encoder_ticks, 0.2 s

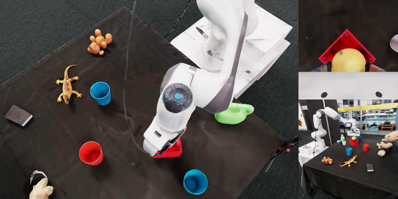R joints -16 9 36 -120 -8 128 -26, 535 184 125, 0 -2 -100, -99 -11 0, 58. Camera 739 318 851, -30 -33 -89, -74 67 0
1867,2148,2458,684,1960,3499,1751,58

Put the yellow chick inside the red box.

1884,2212,2444,684,1918,3552,1783,52
